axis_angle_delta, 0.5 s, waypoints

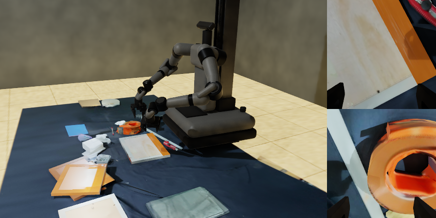R 371 -260 110, 0 -1 -100, 100 4 0, 57. L 398 128 169, -20 -38 -90, -88 47 0, 65. Camera 871 1637 880, -32 -88 -34, -94 34 0

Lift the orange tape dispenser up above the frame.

right position: 0.0 0.2 -1.3; rotation: 0.75 0.39 -0.53 0.2; gripper: 5.8
left position: -0.2 -0.2 -0.2; rotation: 0.16 0.88 -0.45 0.3; gripper: 6.6
